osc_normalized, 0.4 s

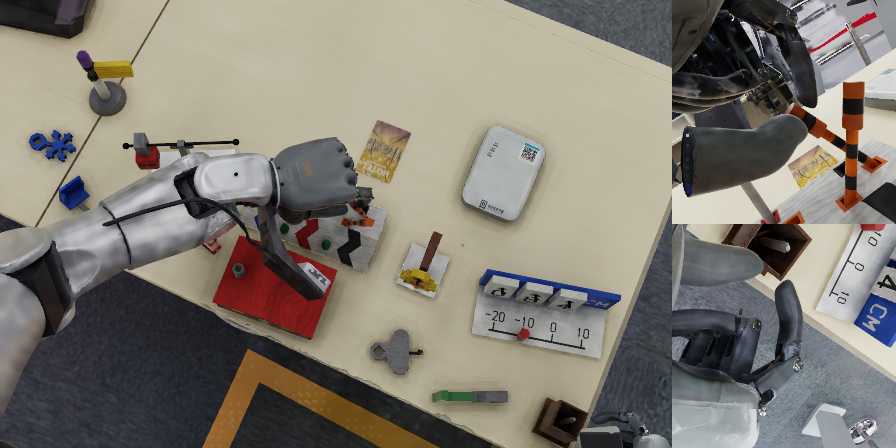R 343 -248 109, 9 76 -65, 98 4 18, 12, tips -38 153 33, -10 162 82, -19 121 31, -40 123 35, -59 115 34. L 460 140 98, 35 -22 -91, -58 71 -40, 13, tips 45 -121 81, 40 -143 117, 16 -111 61, -1 -116 67, -23 -112 66. Camera 140 -5 1228, 25 13 -96, 47 -88 0

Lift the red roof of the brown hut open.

[0.000, 0.000, 0.000, 0.000, 0.000, 0.000, 0.51, 0.000, 0.000, 0.000, 0.000, 0.000, 0.000, 0.000, 0.000, 0.000, 0.000, 0.000, 0.000, 0.000, 0.000, 0.000, -0.052, 0.038, 0.145, 0.000, 0.000, 0.000, 0.58, 0.000, 0.000, 0.000, 0.000, 0.000, 0.000, 0.000, 0.000, 0.000, 0.000, 0.000, 0.000, 0.000, 0.000, 0.000]
